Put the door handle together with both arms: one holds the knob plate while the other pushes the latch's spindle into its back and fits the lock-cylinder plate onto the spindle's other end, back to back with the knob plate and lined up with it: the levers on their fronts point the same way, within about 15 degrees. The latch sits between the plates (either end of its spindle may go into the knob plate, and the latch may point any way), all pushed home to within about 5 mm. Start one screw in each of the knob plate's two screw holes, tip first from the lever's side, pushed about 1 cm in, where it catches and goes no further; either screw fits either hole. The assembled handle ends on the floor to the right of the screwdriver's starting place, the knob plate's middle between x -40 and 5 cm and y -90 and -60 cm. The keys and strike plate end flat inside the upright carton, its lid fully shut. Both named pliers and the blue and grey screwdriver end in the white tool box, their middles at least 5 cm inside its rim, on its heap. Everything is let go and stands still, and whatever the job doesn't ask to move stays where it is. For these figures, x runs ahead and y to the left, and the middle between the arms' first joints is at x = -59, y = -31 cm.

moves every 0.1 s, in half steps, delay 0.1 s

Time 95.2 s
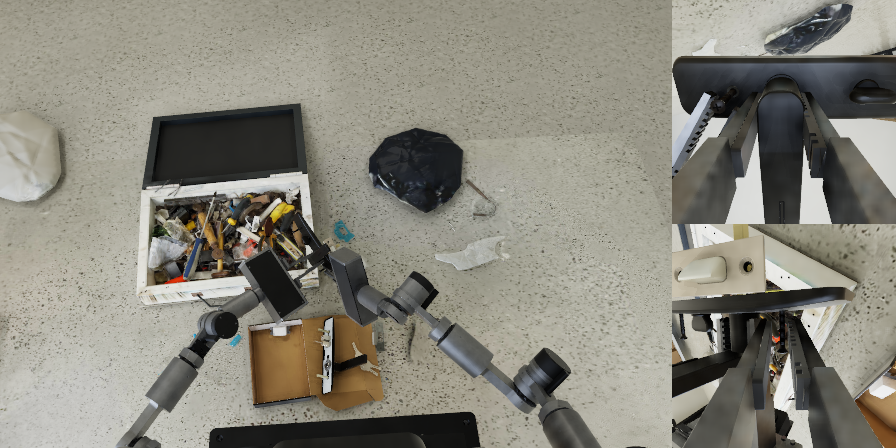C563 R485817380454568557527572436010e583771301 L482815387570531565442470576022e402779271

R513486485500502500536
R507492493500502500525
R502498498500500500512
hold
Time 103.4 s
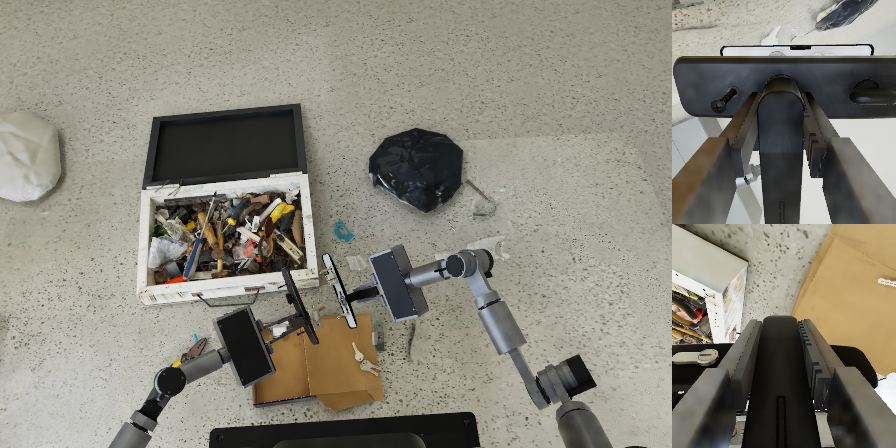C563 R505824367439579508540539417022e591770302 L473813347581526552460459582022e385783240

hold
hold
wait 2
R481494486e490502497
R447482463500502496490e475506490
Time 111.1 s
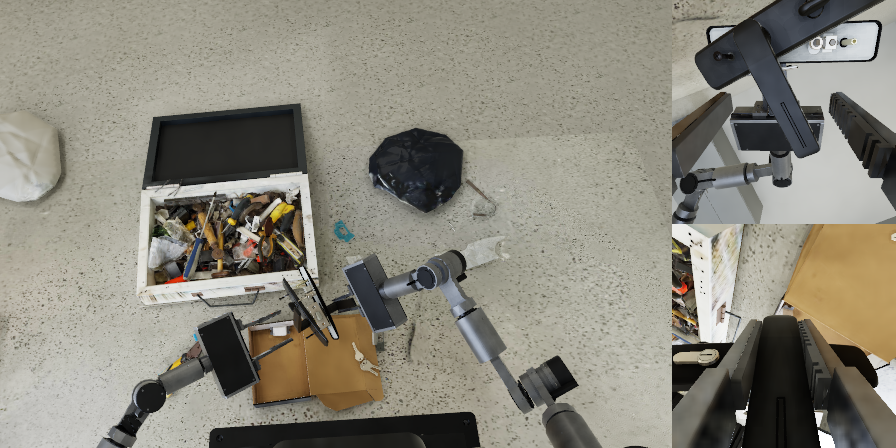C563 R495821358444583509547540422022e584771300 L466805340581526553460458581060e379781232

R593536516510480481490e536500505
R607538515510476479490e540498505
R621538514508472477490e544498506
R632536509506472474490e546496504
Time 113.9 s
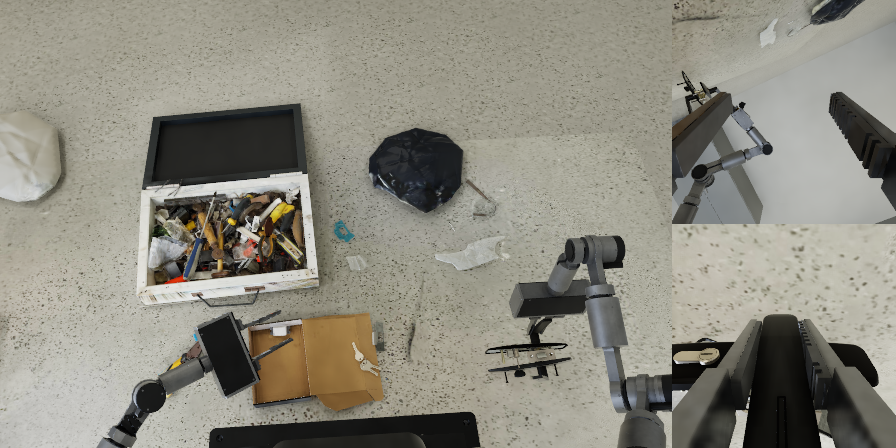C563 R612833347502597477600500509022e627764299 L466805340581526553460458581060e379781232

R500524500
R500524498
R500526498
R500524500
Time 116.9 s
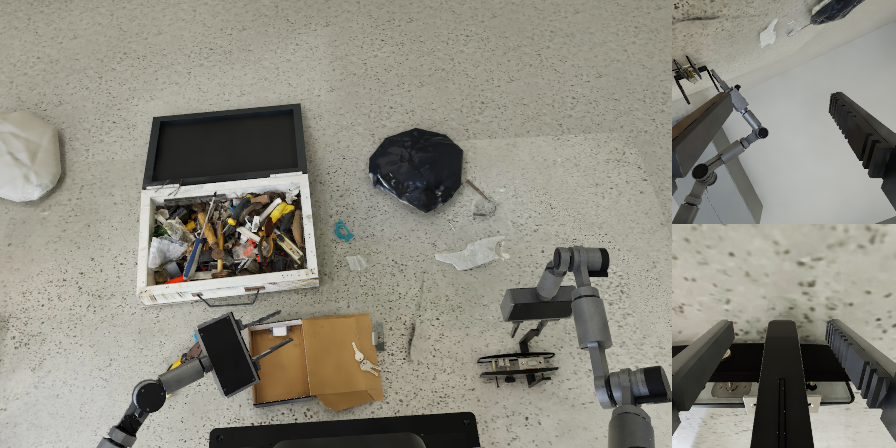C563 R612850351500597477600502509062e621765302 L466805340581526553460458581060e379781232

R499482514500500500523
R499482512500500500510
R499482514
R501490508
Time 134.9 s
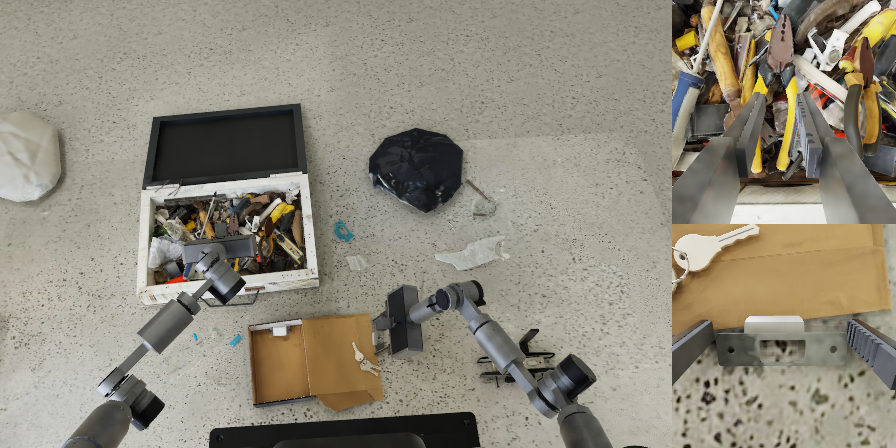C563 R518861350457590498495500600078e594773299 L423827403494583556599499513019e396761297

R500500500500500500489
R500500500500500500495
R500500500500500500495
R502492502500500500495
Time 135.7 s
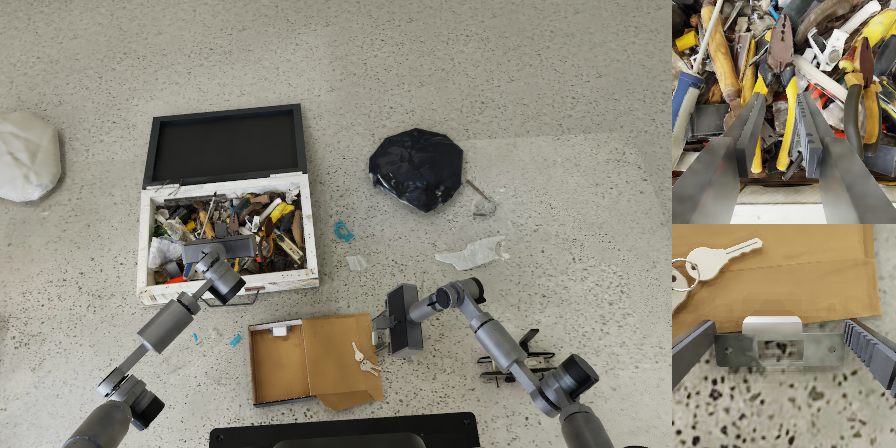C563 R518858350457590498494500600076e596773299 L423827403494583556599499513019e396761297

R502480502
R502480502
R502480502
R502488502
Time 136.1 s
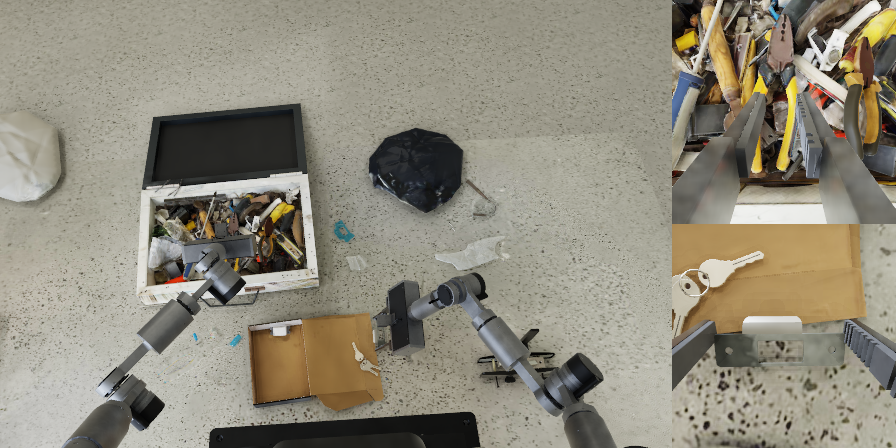C563 R518853350457590498494500600076e597772300 L423827403494583556599499513019e396761297

hold
hold
hold
R476500498e482498502
R415498489504498496500e441496507
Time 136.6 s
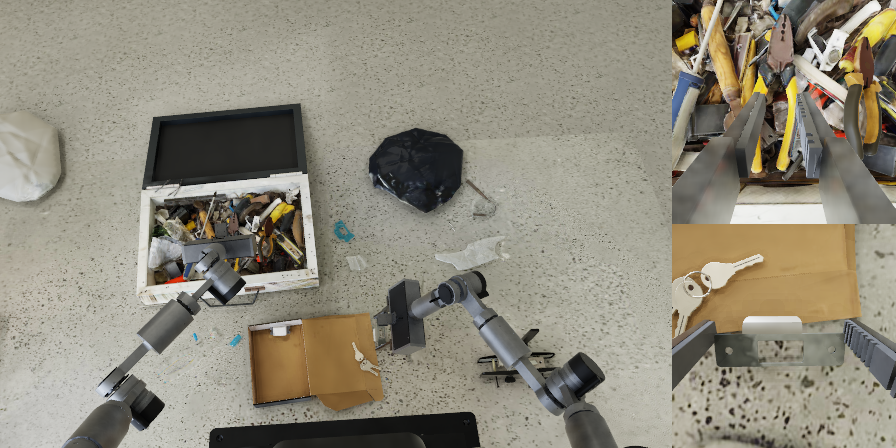C563 R518853351457590498495500600076e595772300 L423827403494583556599499513019e396761297

R348488473512496495500e397490507
R306472462518494498500e372482499
R299460451522492502500e366474491
R333454454522492504500e391472485
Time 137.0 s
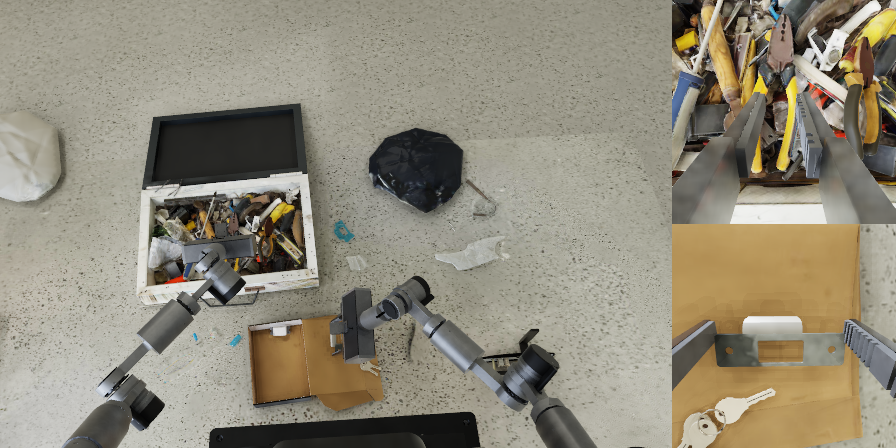C563 R486849345460591506493490599076e576769301 L423827403494583556599499513019e396761297

R390464467514494503500e427478488
R455484486e470490496
R492498495
R500500500
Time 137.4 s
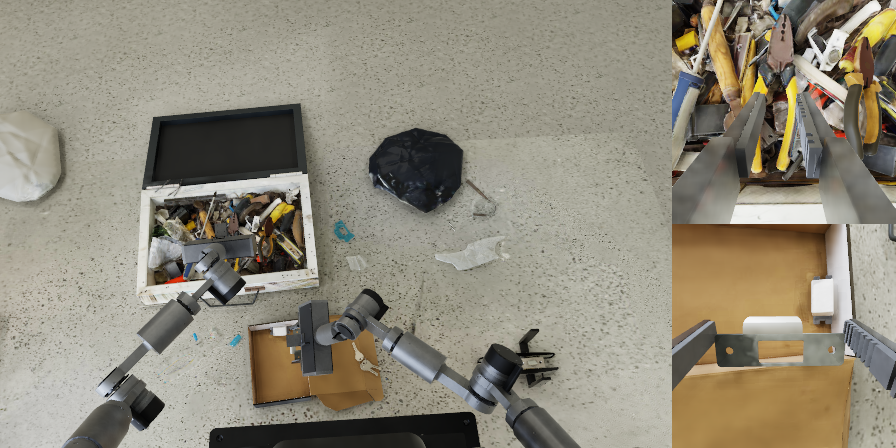C563 R466843339457590512490482598076e562765299 L423827403494583556599499513019e396761297

hold
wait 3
R498518496e494500498
R495560492498498500500e483498491
R500582498e473494488
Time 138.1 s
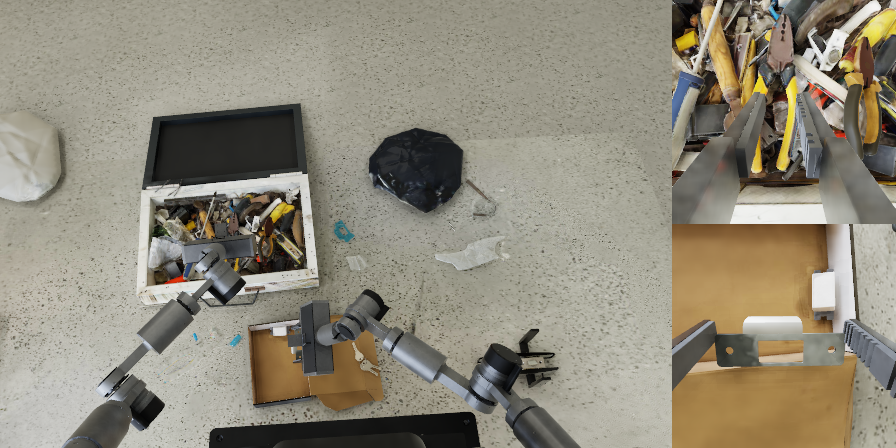C563 R466847340458590512490482598076e562765299 L423827403494583556599499513019e396761297

R505562506502502500500e479496488
R504524504e492500495
R500504500
hold
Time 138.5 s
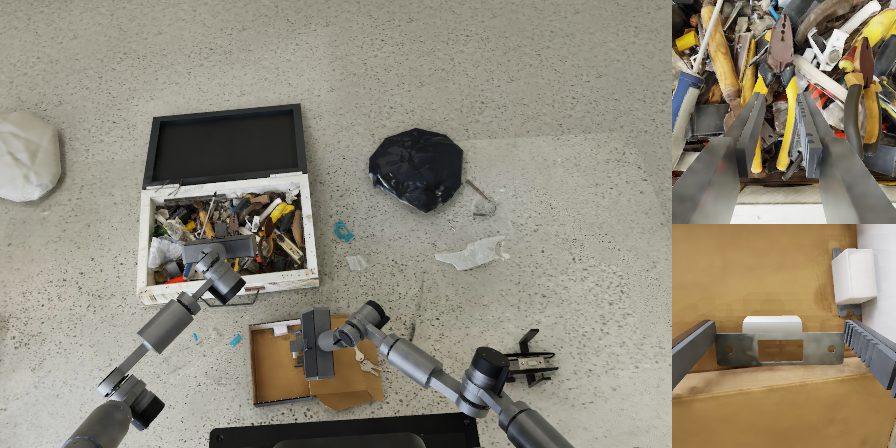C563 R467857340458590513490481598076e558765297 L423827403494583556599499513019e396761297

hold
hold
R500500500500500500514
R500500500500500500510
hold
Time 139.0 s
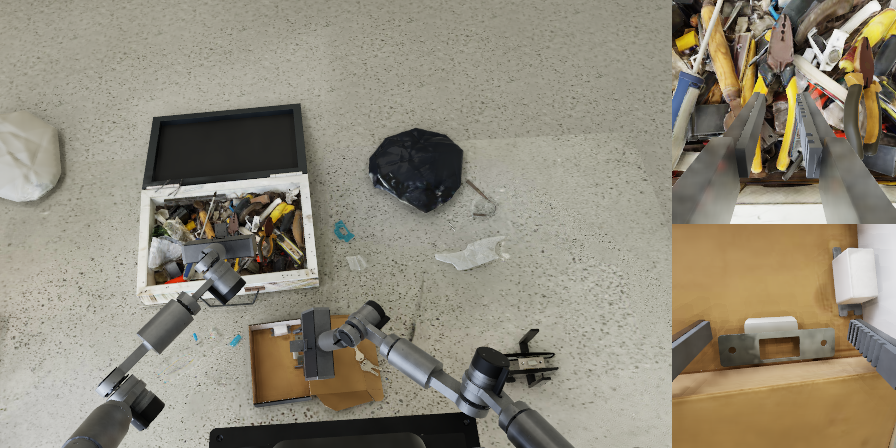C563 R467857340458590513490481598085e558765297 L423827403494583556599499513019e396761297

hold
hold
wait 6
R498492496e502500502
R495466490496498500500e512502505
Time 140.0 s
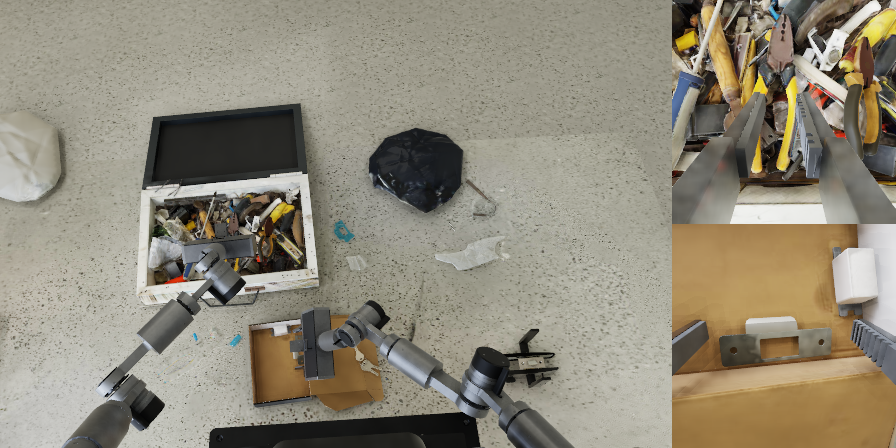C563 R466857340458590513490481598086e559765297 L423827403494583556599499513019e396761297

R499440490e521504510
R506424500e529506512
R513426511504500500500e527506510
R515450515e519504508
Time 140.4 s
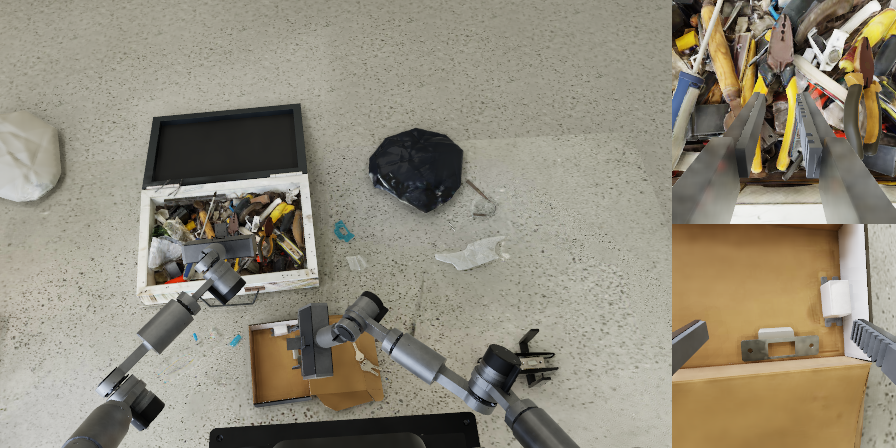C563 R466843338457590511489482598086e562765299 L423827403494583556599499513019e396761297

R503478508e508500503
hold
hold
hold
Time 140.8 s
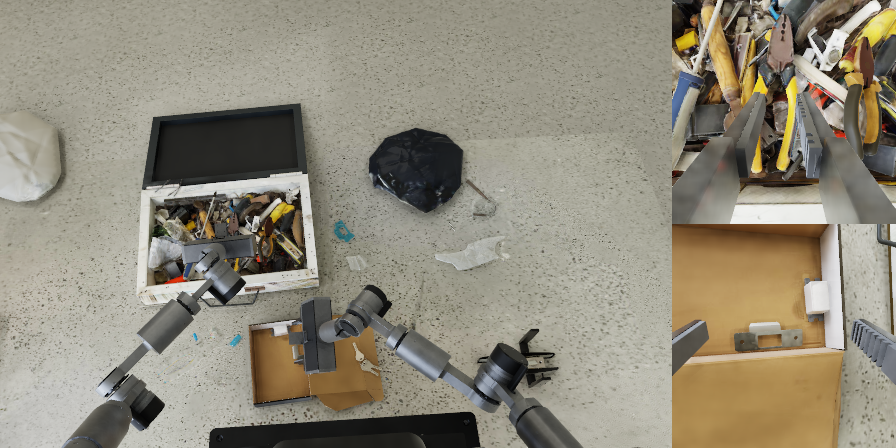C563 R468839340457590512489481598086e565766300 L423827403494583556599499513019e396761297

hold
R508504499498504500500e504504498
R522512498492514499500e514510495
R542520498486526499500e527516494
R562528497482534497500e539522491
R579536497478540496500e545526488
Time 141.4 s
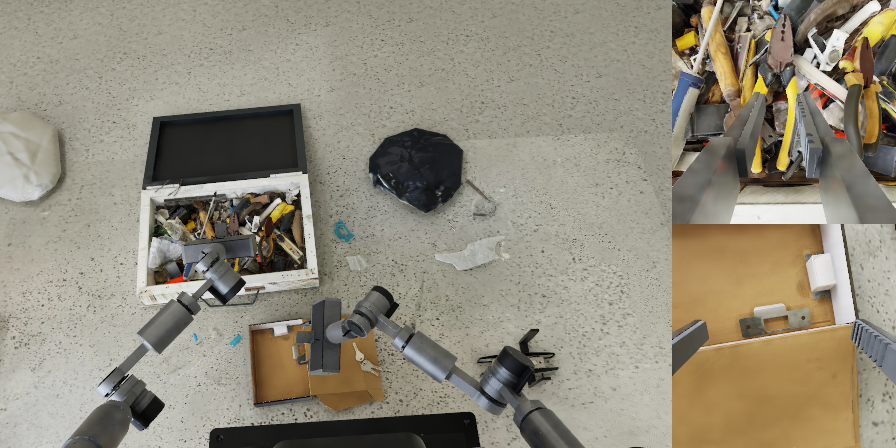C563 R474842339460591511503489599086e569768299 L423827403494583556599499513019e396761297

R589538493476546496500e553528484
R595538490476550494500e556526481
R593536488479548492500e554524478
R589532487483544493500e550520480
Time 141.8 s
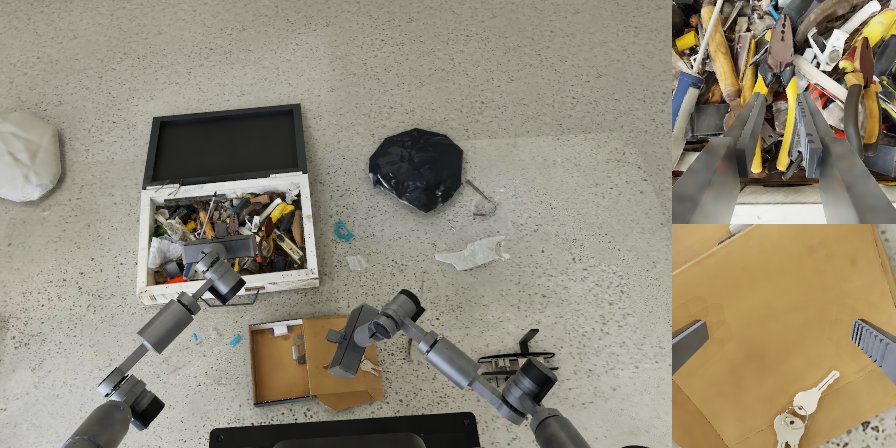C563 R493850338467594508538505592086e579774295 L423827403494583556599499513019e396761297

R577526488487538493500e546518482
R559520491488528495500e533512485
R537512495494516498500e519508490
R514504497498506500500e508504495
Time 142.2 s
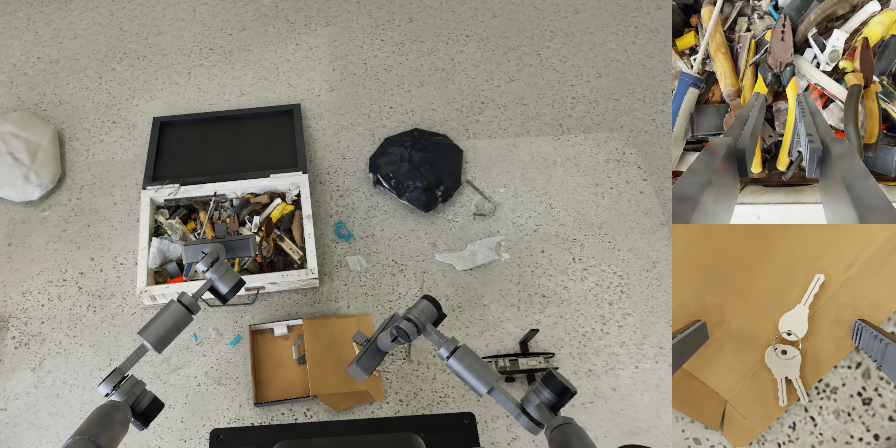C563 R508855335473596507560512579086e587777292 L423827403494583556599499513019e396761297

hold
hold
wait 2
R500504498500500500495
R502508498500500500495
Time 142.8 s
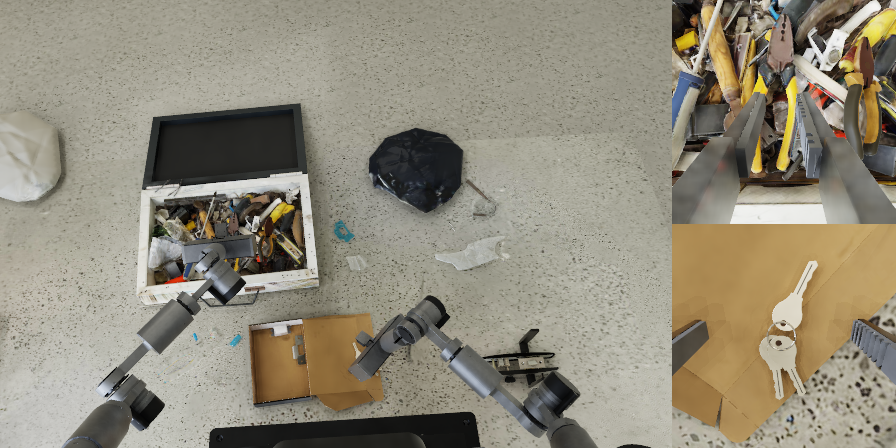C563 R509855335473596507562512578085e588777291 L423827403494583556599499513019e396761297

R504510498500500498494
R504510496500500498494
R500510496500500500494
R498512498500500500494
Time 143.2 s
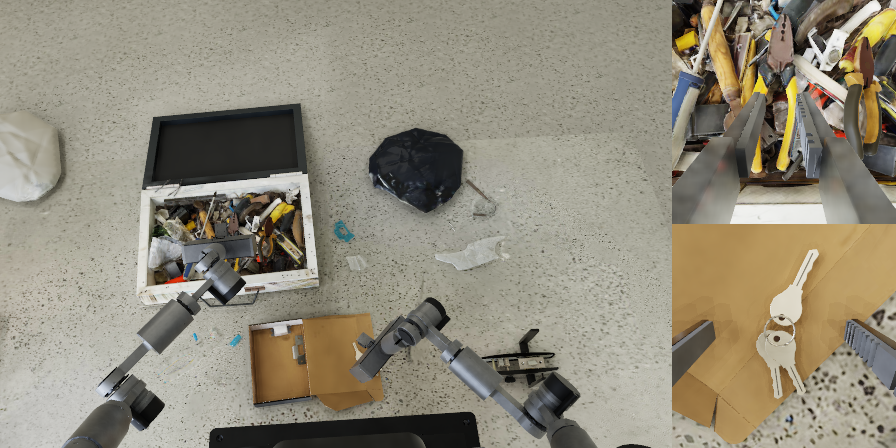C563 R510857335474596506562512577077e588778291 L423827403494583556599499513019e396761297

R498510498500500500494
R498508498500500500494
R500508500500500500494
R500506500500500500494
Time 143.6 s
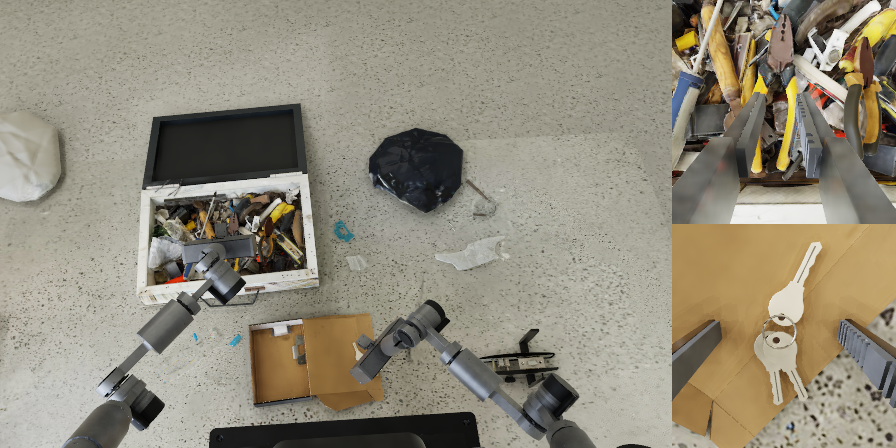C563 R510859334474596507562512577069e588778290 L423827403494583556599499513019e396761297

R500504500500500500494
R500506500500498500494
R498504500500498500494
R499502494498498500494
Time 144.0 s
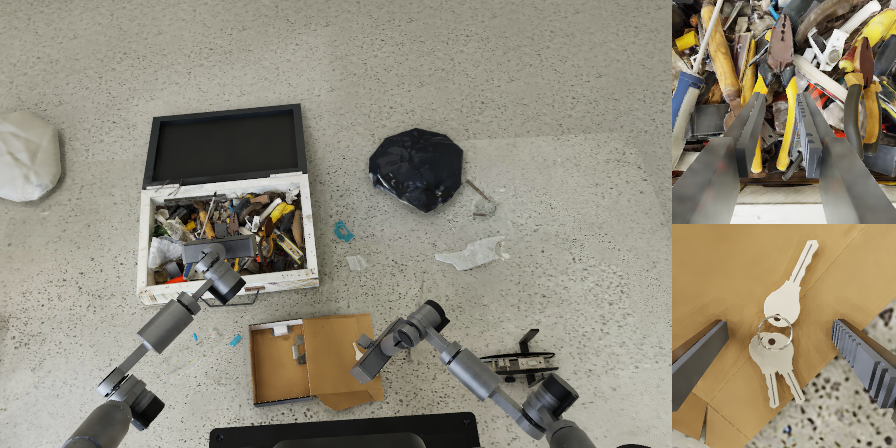C563 R510860335474596507563511577062e588778290 L423827403494583556599499513019e396761297

R499500494498498502494
R498500498500500502494
R500500498500500500494
R500500498500500500494
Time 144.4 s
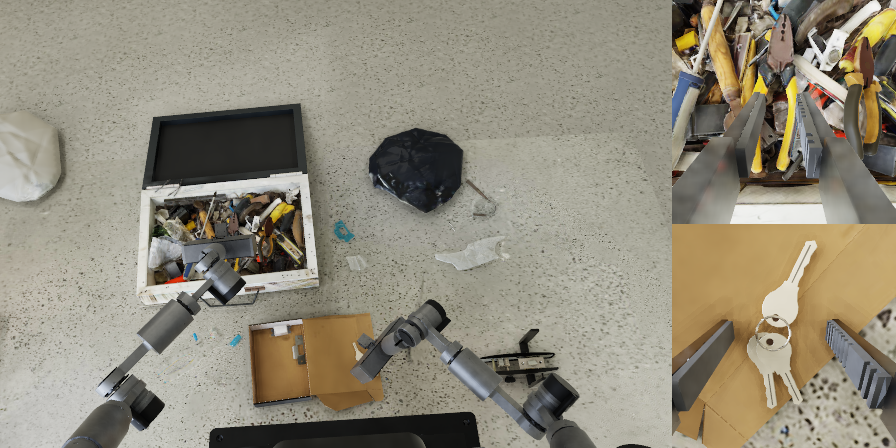C563 R510860335474596507562512578055e588778290 L423827403494583556599499513019e396761297

R498500498500500500494
R500500498500500500494
R500500498500500500494
R500500500500500500494
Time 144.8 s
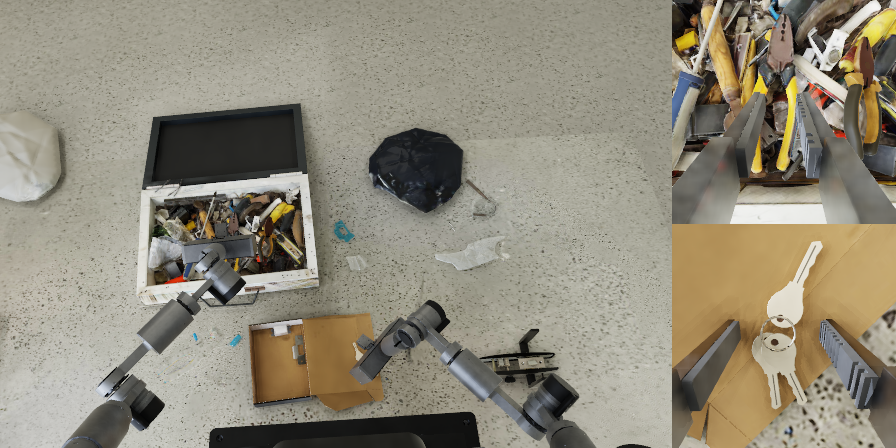C563 R510860334473596507562512578047e588778290 L423827403494583556599499513019e396761297

R500500500500500500494
R500500500500500500494
R500500502500500500494
R500500500500500500494
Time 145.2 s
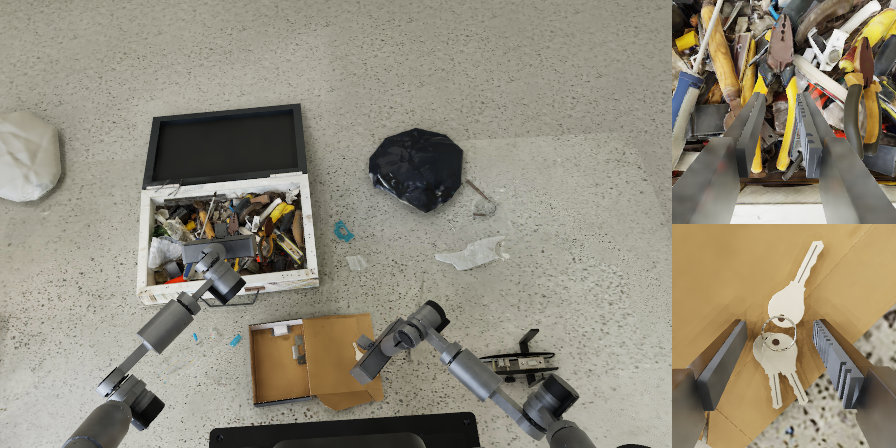C563 R510860334473596506562512578039e588778290 L423827403494583556599499513019e396761297

R500500500500500500494
R500500500500500500494
R500500500500500500494
R500500500500500500494
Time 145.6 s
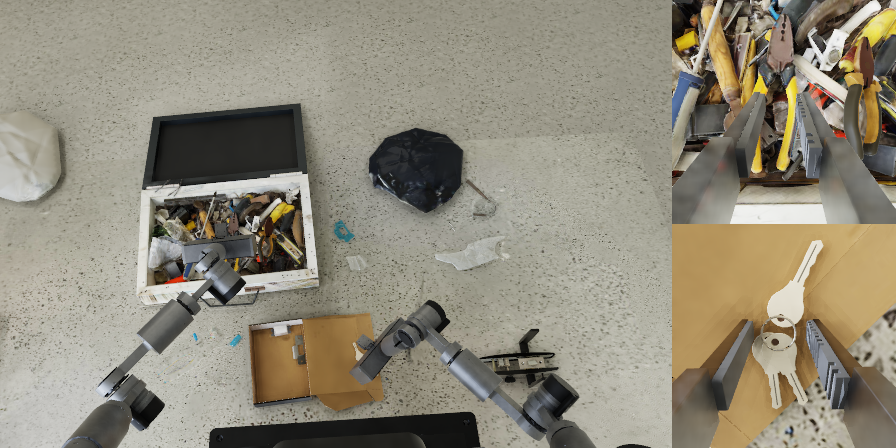C563 R510860334473596506562512578031e588778290 L423827403494583556599499513019e396761297

R500500500500500500494
R500500500500500500494
R500500500500500500494
R500500500500500500494
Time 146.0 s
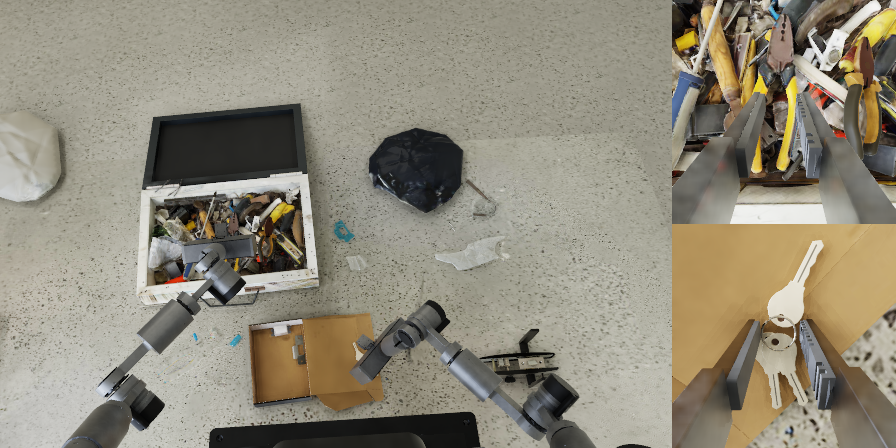C563 R510860334473596506562512578024e588778290 L423827403494583556599499513019e396761297

R500500500500500500494
R500500500500500500495
R500500500500500500495
R502492500500500500507
R500482502
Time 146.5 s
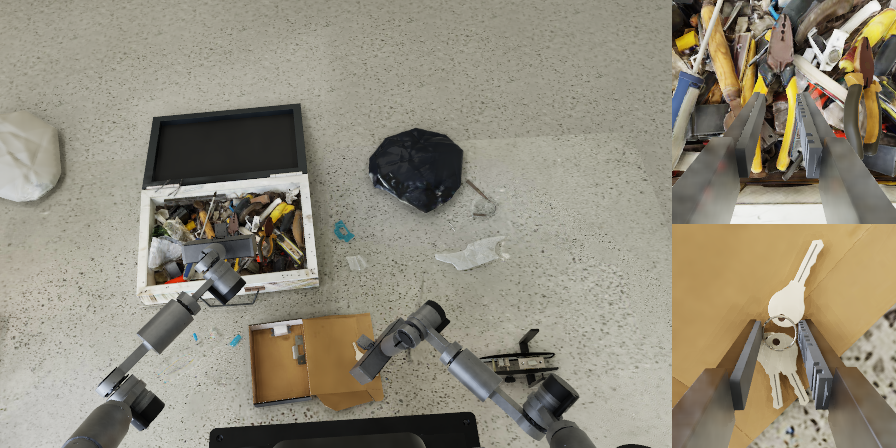C563 R510860334473596506562512578022e588778290 L423827403494583556599499513019e396761297

R500480502
R502480502
R502480502
R502480502
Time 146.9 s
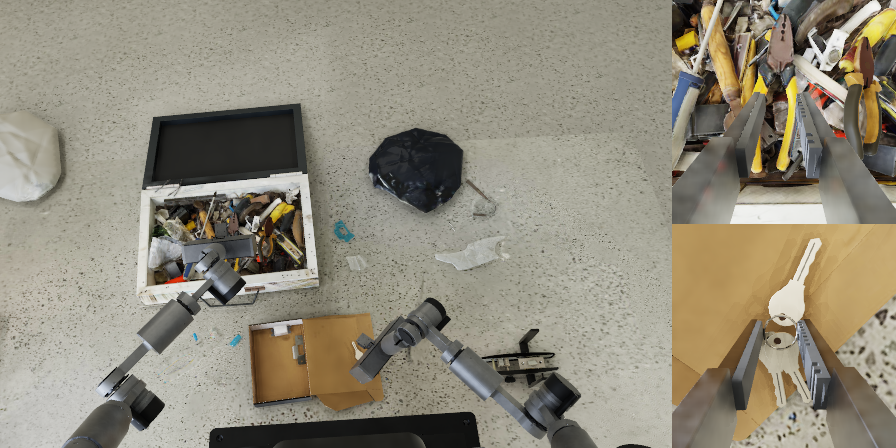C563 R510856334473596506562512578021e589778291 L423827403494583556599499513019e396761297

R502480502
R500480502
R500488502
hold
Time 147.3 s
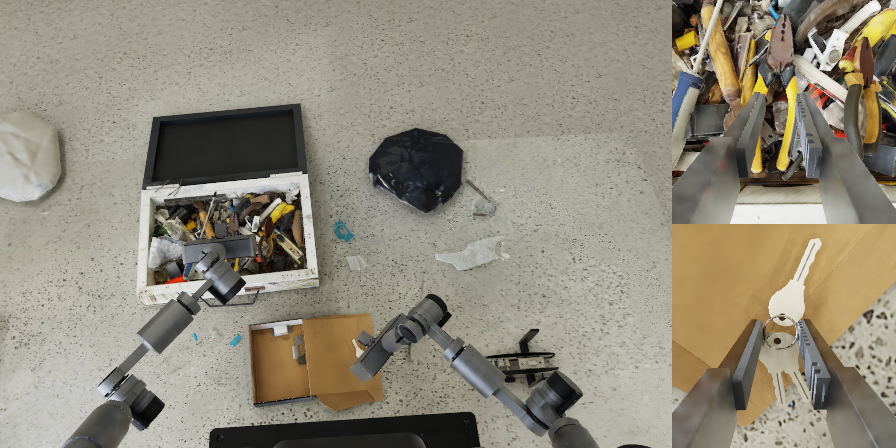C563 R510852334473596506562512578021e589777292 L423827403494583556599499513019e396761297

hold
hold
R476498496498504502500e486496505
R417492485491512507500e447486516
R356482468485520513500e406470524
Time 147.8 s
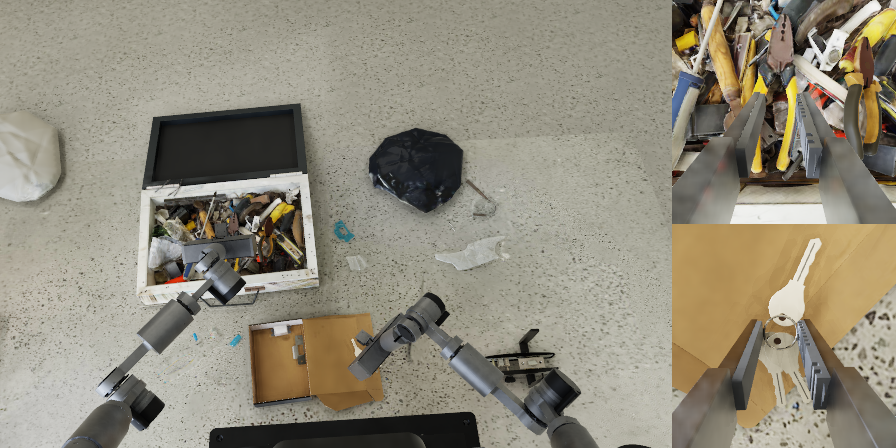C563 R506851334473596505564514575021e586776293 L423827403494583556599499513019e396761297

R325470457481526512500e382456524
R333464456483526511500e380448518
R367468463489522507500e403452508
R418478475494514503500e436466503
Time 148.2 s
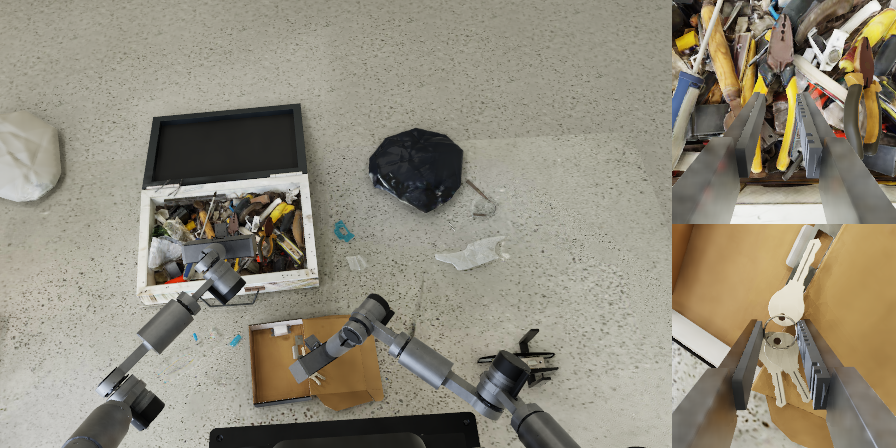C563 R472846326465594499576529559021e565768297 L423827403494583556599499513019e396761297

R469490489e476486500
R494498500
hold
hold
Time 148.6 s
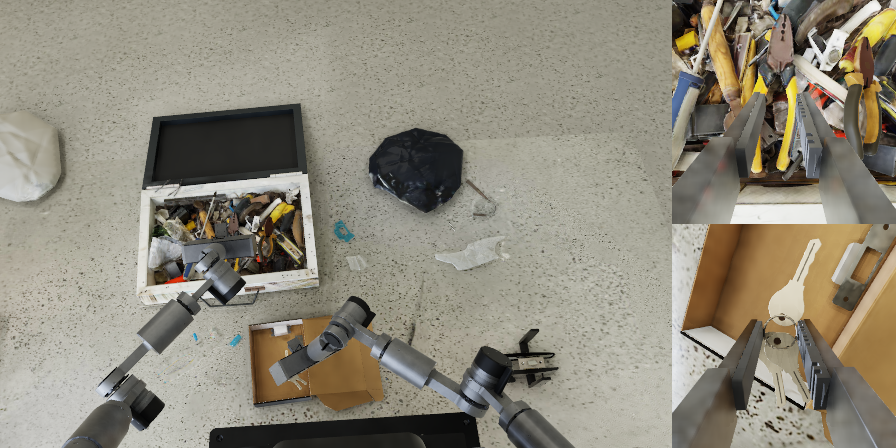C563 R465844324464593499578530555021e558764297 L423827403494583556599499513019e396761297

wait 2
R498518496e496500498
R497558492498498500500e483498489
R500582498e473496484
R503564506502502500500e479496486
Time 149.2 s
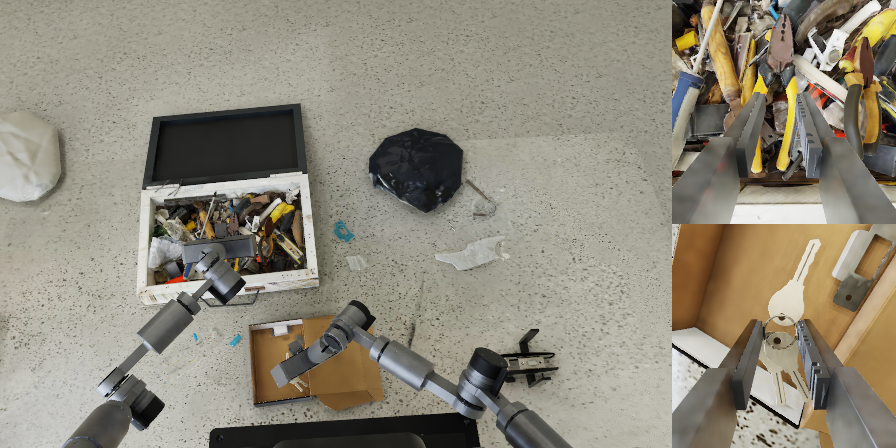C563 R465852323464593499577531555021e556764296 L423827403494583556599499513019e396761297

R501526506e493500493
R500504500
hold
hold
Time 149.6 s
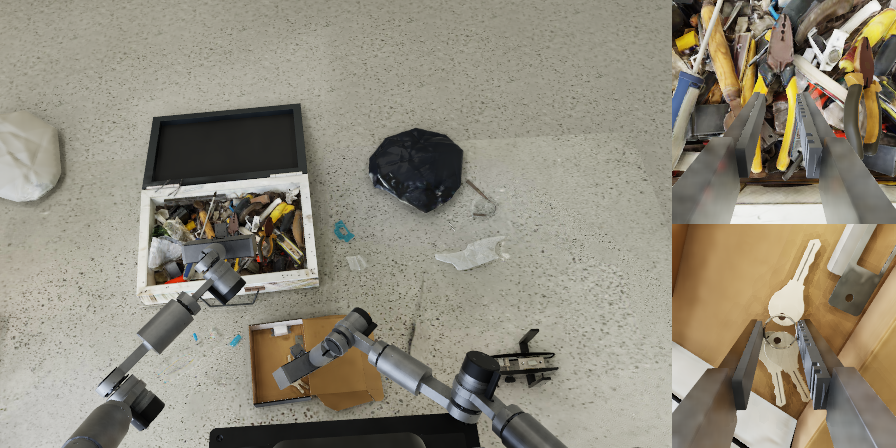C563 R465858324464593500578530555021e554763295 L423827403494583556599499513019e396761297

hold
hold
R500500500500500500514
R500500500500500500511
hold
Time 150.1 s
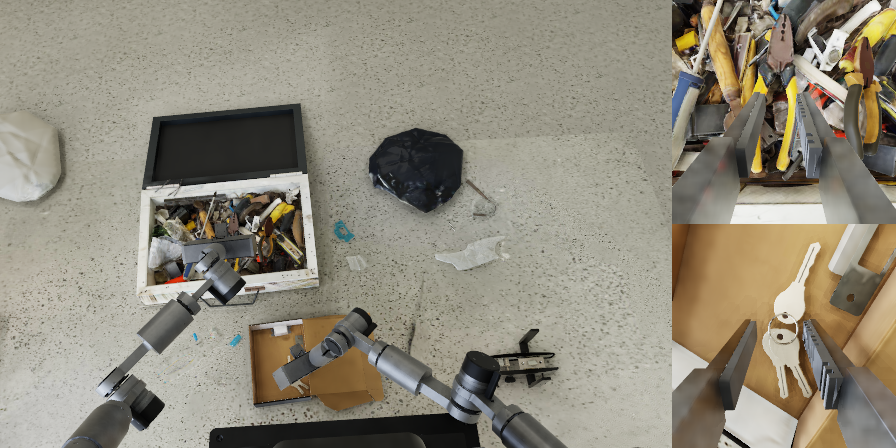C563 R465857324464593500578530555031e554764295 L423827403494583556599499513019e396761297

hold
hold
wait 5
R498490498e502500502
R497466492496498500500e511502507
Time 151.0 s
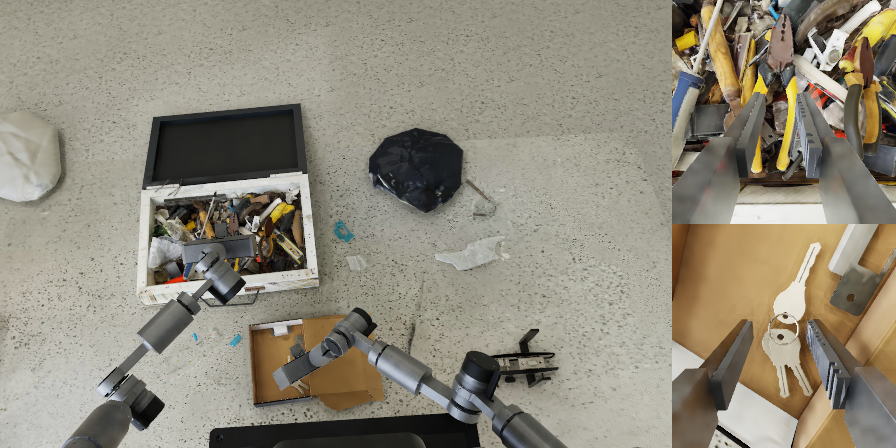C563 R465857324464593500578530555033e554764295 L423827403494583556599499513019e396761297

R499438490e519504512
R506424500e529506514
R513428511502500500500e527506514
R513452511504502500500e519504510
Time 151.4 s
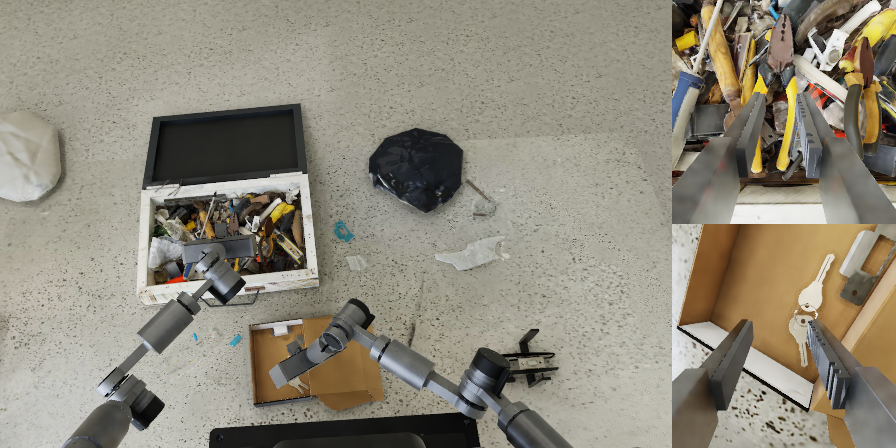C563 R465844322464593498577531556033e557764297 L423827403494583556599499513019e396761297

R507482507e508502503
hold
hold
hold
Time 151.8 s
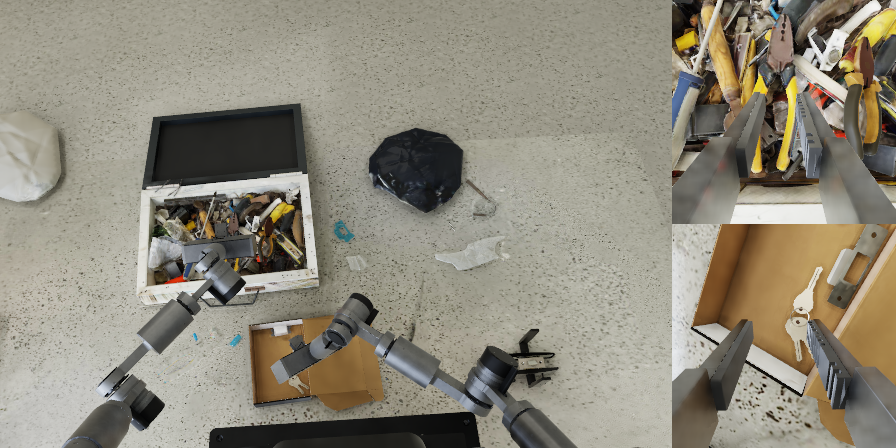C563 R466839324463593500577531555033e561765298 L423827403494583556599499513019e396761297

hold
R506504500496500502500e504502500
R522516502490504505500e526512502
R544530506481508512500e554526500
R567538514476512518500e579536495
R588542523474520522500e599540488
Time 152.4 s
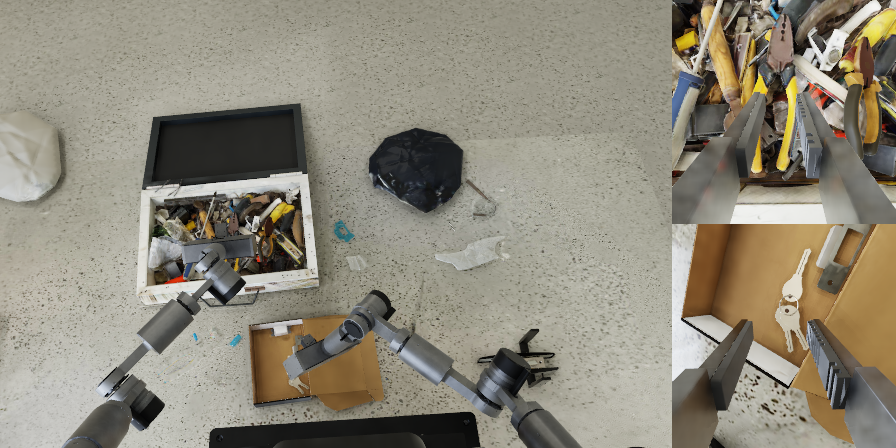C563 R473844324457590491577541549033e568769298 L423827403494583556599499513019e396761297

R606542533476526526500e614540479
R621536544480530526500e621536470
R634528553486532523500e617526464
R634520555494530520500e610518461
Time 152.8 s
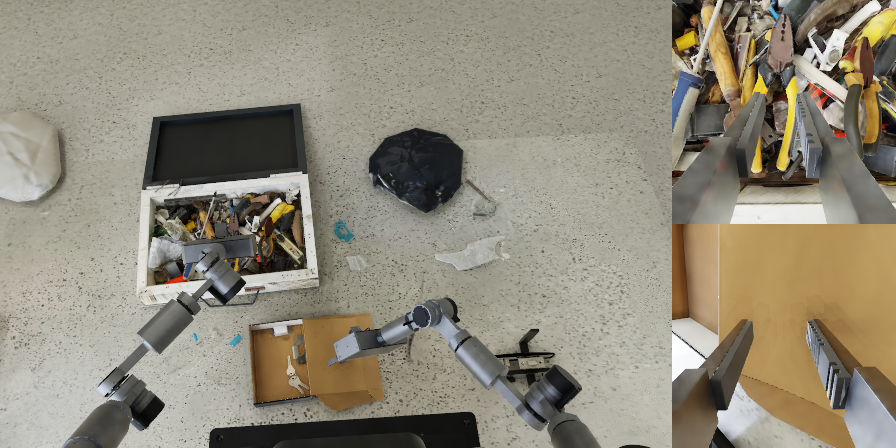C563 R496851332438578488574562526033e591776293 L423827403494583556599499513019e396761297

R626516551499528516500e595508462
R601510539499522510500e571504468
R564504523500514506500e540500481
R525502510e517500491
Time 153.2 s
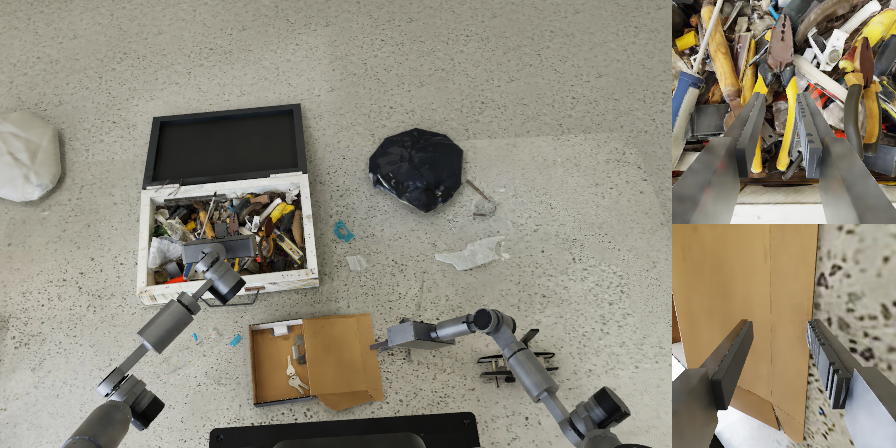C563 R519854342429571499570570512033e609778286 L423827403494583556599499513019e396761297

R504500502
hold
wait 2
L505504490498500500500e500502498
L515518463492500497500e501514486
